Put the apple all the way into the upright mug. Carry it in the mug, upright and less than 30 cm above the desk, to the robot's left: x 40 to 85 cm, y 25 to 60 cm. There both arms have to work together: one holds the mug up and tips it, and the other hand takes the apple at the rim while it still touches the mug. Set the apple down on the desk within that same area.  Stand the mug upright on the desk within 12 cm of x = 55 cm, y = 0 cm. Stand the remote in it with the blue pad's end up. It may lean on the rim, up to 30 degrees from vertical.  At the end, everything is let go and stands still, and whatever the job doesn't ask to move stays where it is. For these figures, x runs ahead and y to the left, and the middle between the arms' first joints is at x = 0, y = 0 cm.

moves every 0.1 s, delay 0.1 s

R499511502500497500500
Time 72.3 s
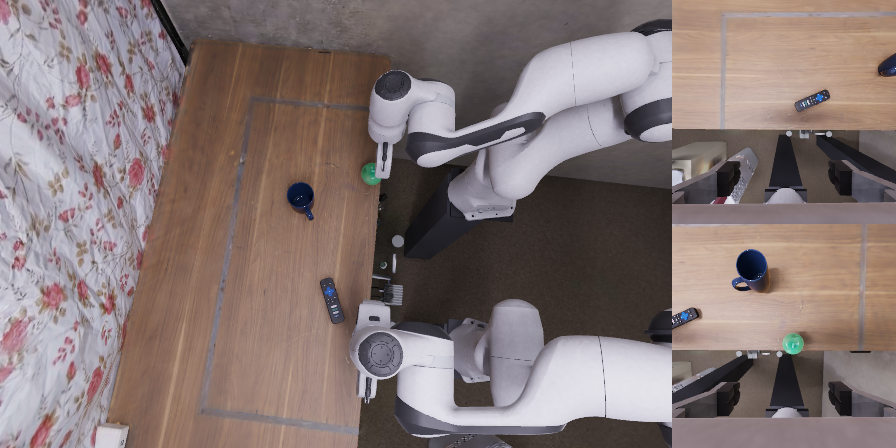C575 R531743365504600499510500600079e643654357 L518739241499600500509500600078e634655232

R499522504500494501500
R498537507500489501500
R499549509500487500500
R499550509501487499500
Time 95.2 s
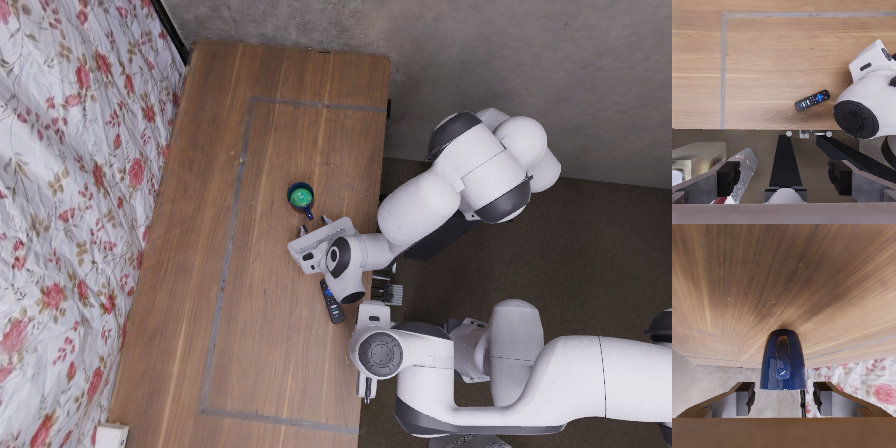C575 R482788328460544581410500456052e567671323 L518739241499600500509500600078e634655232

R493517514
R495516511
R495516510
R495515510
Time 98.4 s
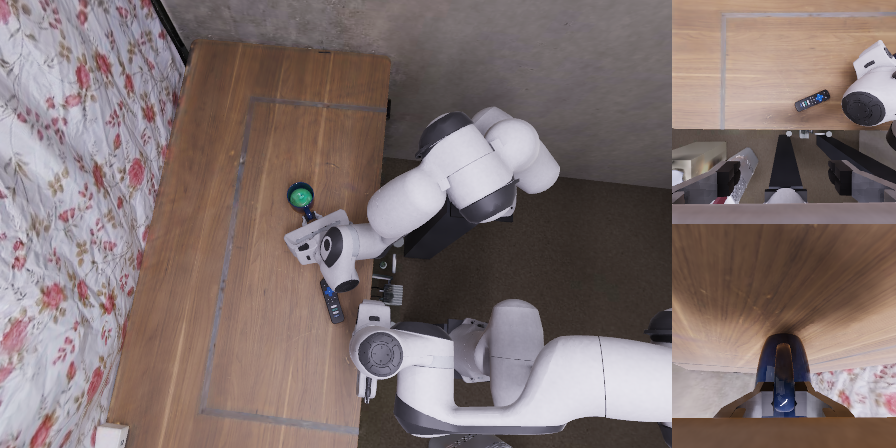C575 R479794335461546580410500456016e562674324 L518739241499600500509500600078e634655232

R500487495500499500493 L499500499
R500474490500497500490 L499500498501499499500
R499471476500492500490 L496501493504496496500
R500469463500487500490 L492501488507492493500
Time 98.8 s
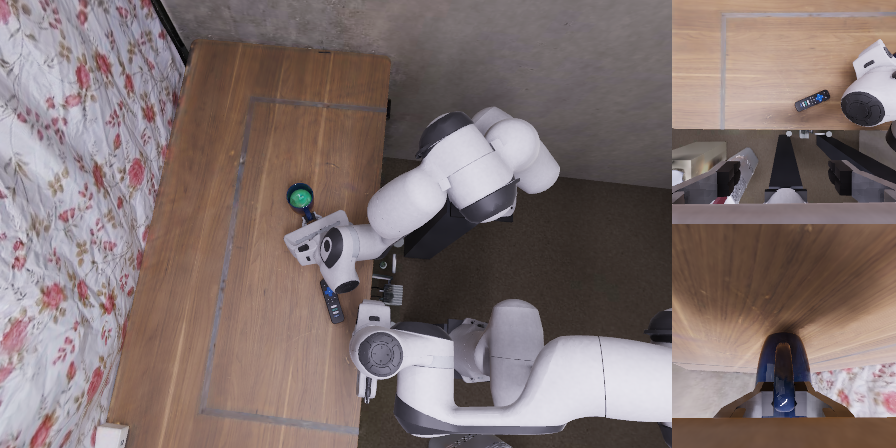C575 R479793333460546579411499455016e563673324 L518739240499600500509500600078e633654232

R500470455501482499490 L489502484510489490500
R501475466502485500490 L489502487508491491500
R501478465502484500490 L487503488508492490500
R501480464502483500490 L486504489509492489500
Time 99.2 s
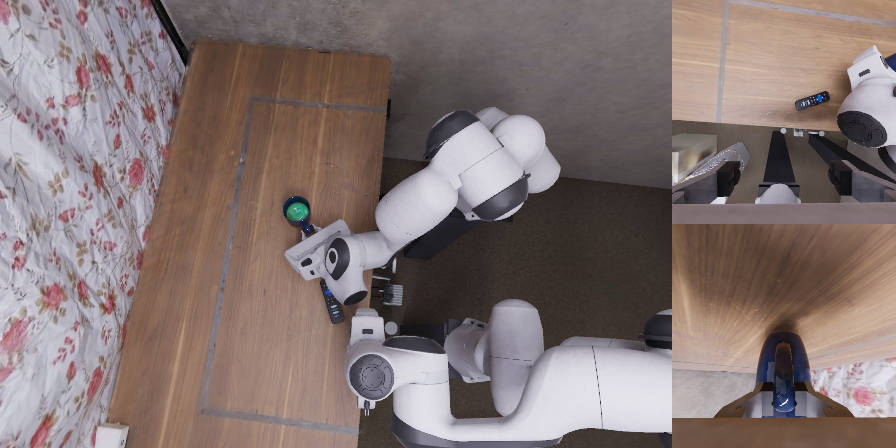C575 R479789322452547574416498446016e566671324 L517739237504600507500493600078e630653231

R500481459503480499490 L486504488510490489500
R500482466502483499490 L487503489509492491500
R500482462502482499490 L487503488509492491500
R499481459501481500490 L487503488510492490500
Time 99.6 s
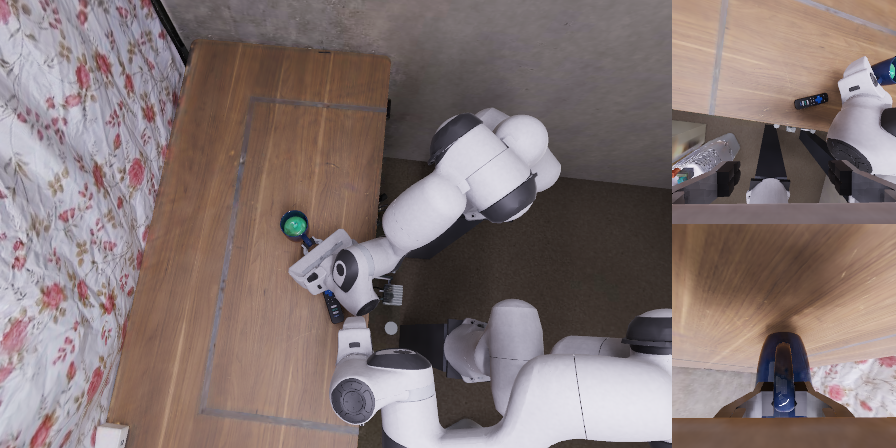C575 R479787311442546567424499435016e568670322 L514740234510598516490485598078e623651231

R498480454501479500490 L486503487511491489500
R498481463501483500490 L487502488509493491500
R499481461502483500490 L486503488509493491500
R498481459502482500490 L486503489510493491500
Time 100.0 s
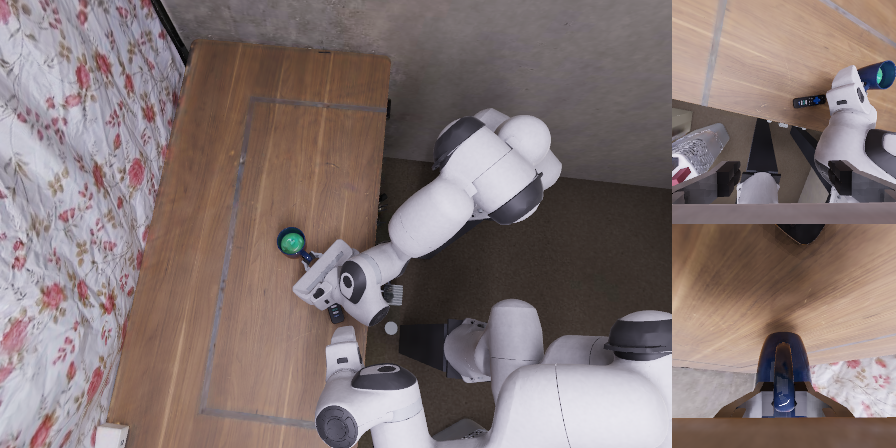C575 R479785299433546558434498425016e570670321 L512740230516596525480478596078e616649230

R498481453502479500490 L486503488512492491500
R499483462502482500490 L488503489510494493500
R499483461502482500490 L488504488510493492500
R499482458502481500490 L487504489511493492500
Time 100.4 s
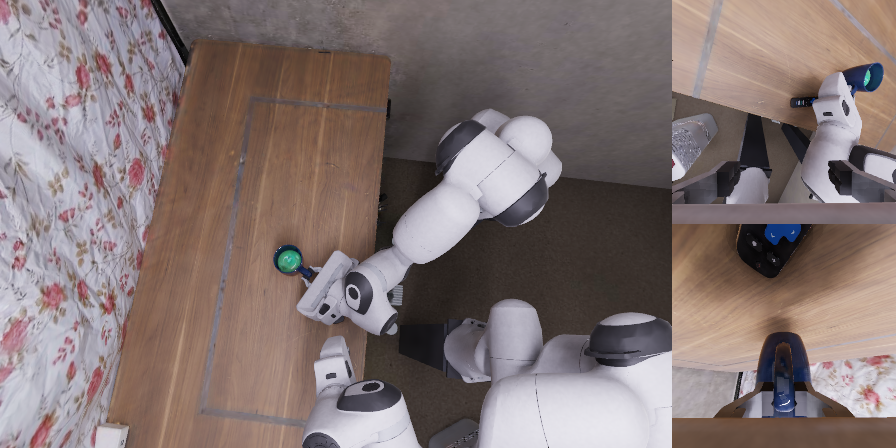C575 R479783286424546547447498415016e572670319 L509741227520591536470471591078e608648229

R498482453502480500490 L486503488512492491500
R499483461502483500490 L488503490510494493500
R499484459502483500490 L487504489510493493500
R499485457502481500490 L487504490511493493500
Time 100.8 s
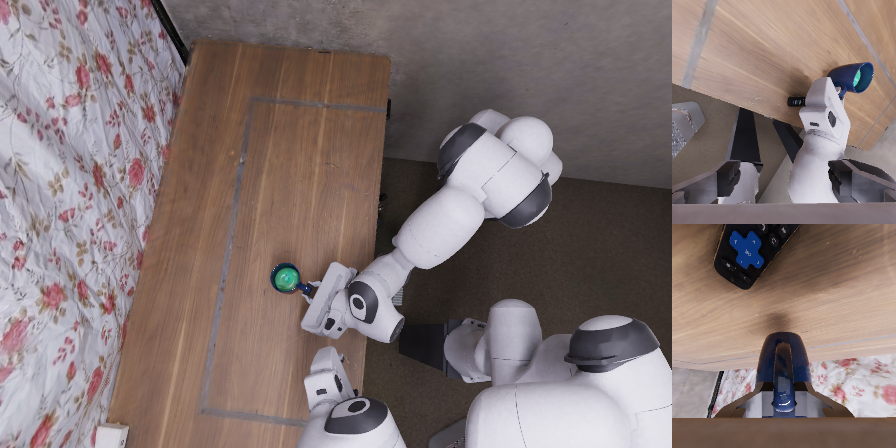C575 R479780276419547536458498409016e572670318 L507741225522587544461466586078e602648229

R498485451502479500490 L486504489512492492500
R498487460503483501490 L488503490510494493500
R498488459503483501490 L487504489510494493500
R498489455503481501490 L487504490511493493500
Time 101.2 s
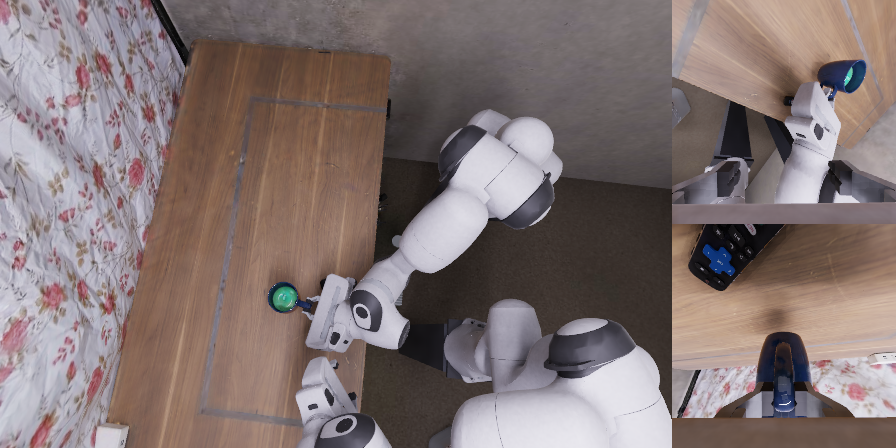C575 R479777264415547524471497404016e573670318 L505742222523581554452461579078e596648228

R498489449503479501490 L486504490513492493500
R498491458503483501490 L488504491510494494500
R498490457503482502490 L488504490511494494500
R498490454504481502490 L487504491512493494500
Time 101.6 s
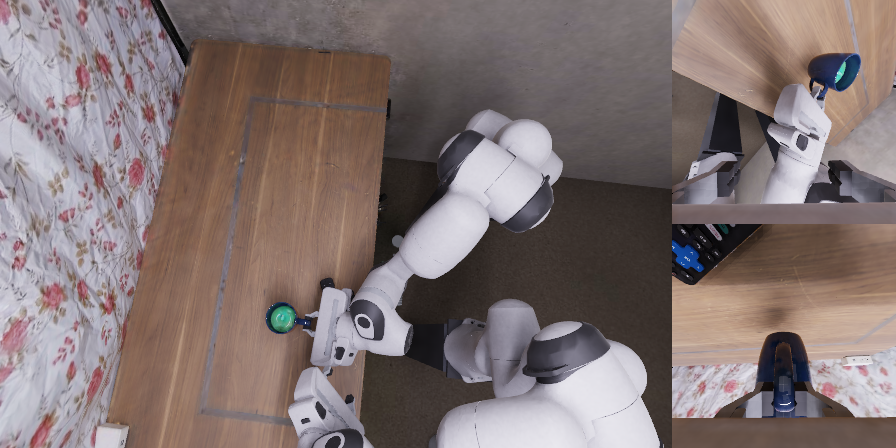C575 R479775252413547512485498401016e573671316 L503743220523574563444458571078e589648227

R498489448504479502490 L486504490513492493500
R498490459504483502490 L488504491510495495500
R499489466510485505490 L489504491509496496500
R499488471517486508490 L489503493508496496500
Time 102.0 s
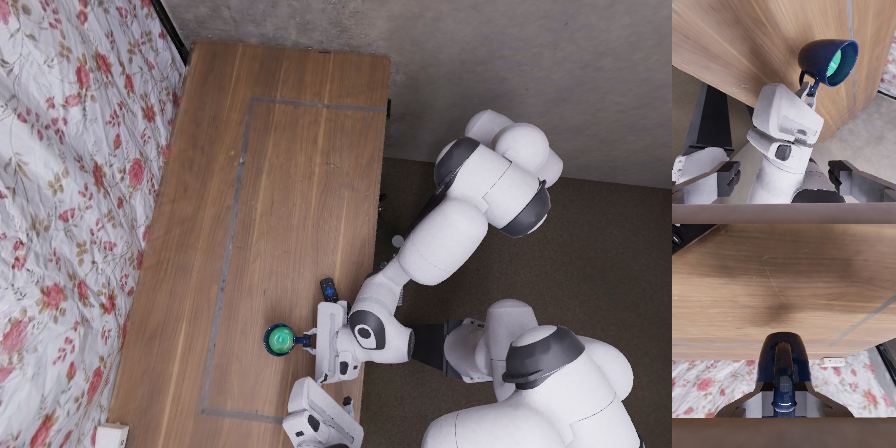C575 R479773241411546500499499400016e572673314 L501743218522567571436455562078e583650226

R500487476520487510490 L488503492511494495500
R500486480521489512490 L487504490513492493500
R501487484520491512490 L484506487517489491500
R500488487519492511490 L482508485519486489500
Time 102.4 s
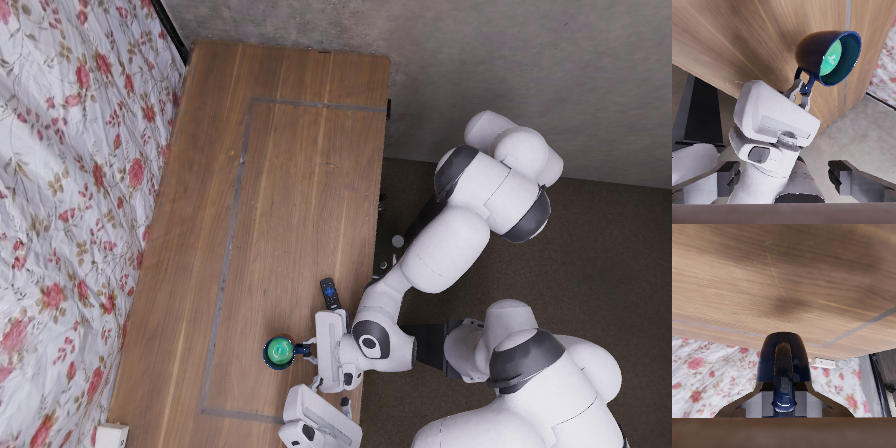C575 R479772236409541500507516401016e573675311 L499743217520559578430452554078e577651224

R499487489519492511490 L480510485521485488500
R498487490519492512490 L479511485521485488500
R498486491521493512490 L479511486521485488500
R499485491522493513490 L479510487521485488500
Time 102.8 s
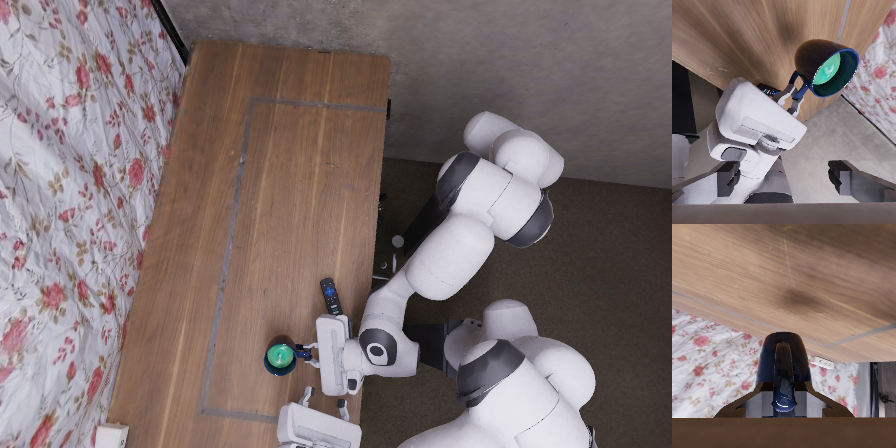C575 R480770234406533502509532406016e574676309 L495745214512540591419450532078e567655221

R499485490523493513490 L479509489522484489500
R500484490524492514490 L480509489522484489500
R499484490525493515490 L481509490523485490500
R499484491526493515490 L482509491523485490500
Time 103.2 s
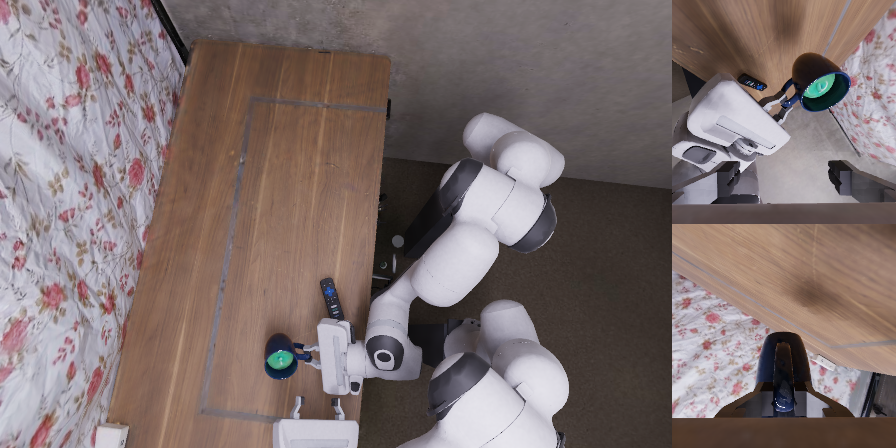C575 R480768233403522504508552415016e576678306 L490748211499519598412454508078e559661216

R500484491527493516490 L482509492523486491500
R500484490527493516490 L482510493523486491500
R500484491528493516490 L483510495524486492500
R500483491528493516490 L484510496524486492500
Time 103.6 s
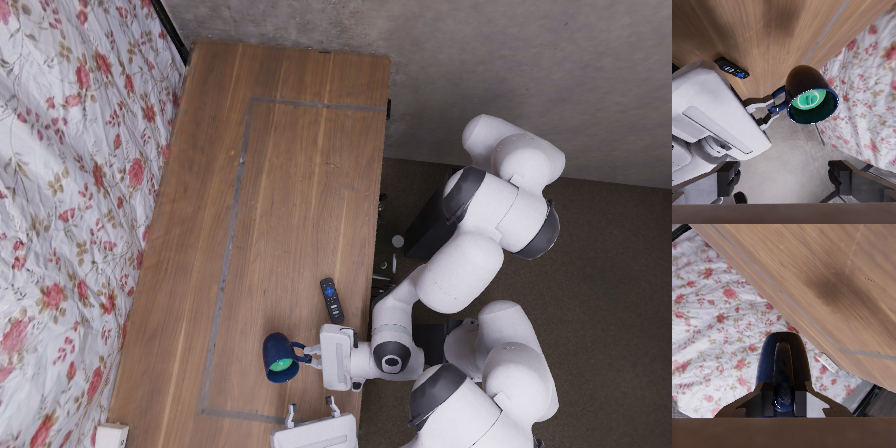C575 R480766233400509504503571430016e578680303 L485750210484498599409462485078e553667212

R501483491528493516490 L486510498525486492500
R501483492528494516490 L488510499526486493500
R502483492528494516490 L489510499526487493500
R503483493527494516490 L490510499525487494500
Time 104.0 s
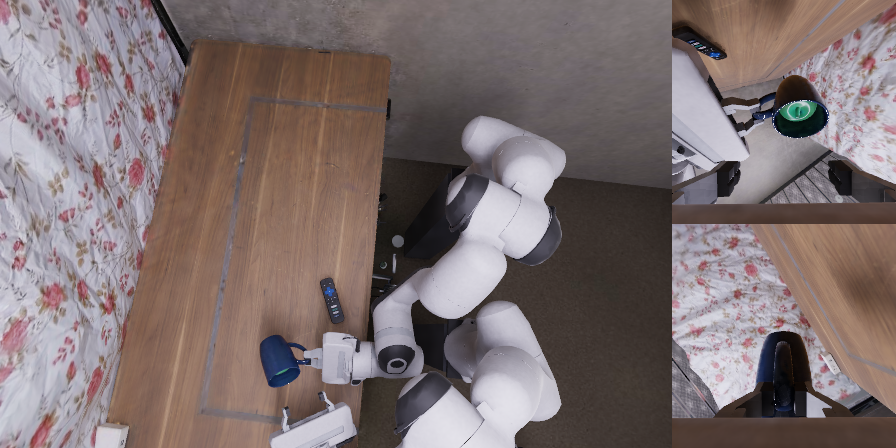C575 R480763231400495501495586449016e580682301 L481753209469478593410474464078e548672208

R503486494521495513490 L493508499519491495500
R503486496519495511490 L494507499517492496500
R504487497518496511490 L494505499517493497500
R504486497519496511490 L494504498518492497500
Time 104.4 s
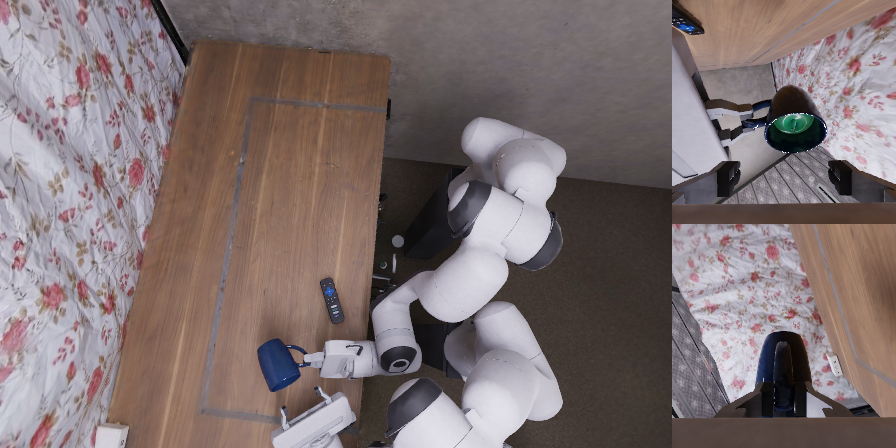C575 R480762230401485496487593466016e581684299 L479756210459464584414485452078e545676205

R504487498516496509490 L495504498515494497500
R504487497516496509490 L496505499515494497500
R504487497516496510490 L496505498515493497500
R504487498513496509490 L497503498513495498500
